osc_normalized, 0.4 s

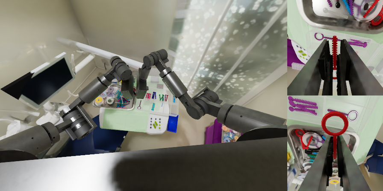R 515 4 115, 1 22 -97, -100 7 0, 6. L 517 29 112, -1 -21 -98, 100 -7 0, 15. Base. Head -5 58. Camera 64 -6 819, 53 -4 -85, -8 -100 -1

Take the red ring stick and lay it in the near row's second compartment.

[0.000, 0.000, 0.000, 0.000, 0.000, 0.000, 0.92, 0.000, 0.017, 0.022, 0.000, 0.000, 0.000, 0.57, 0.000, 0.000, 0.000, 0.000, 0.000]
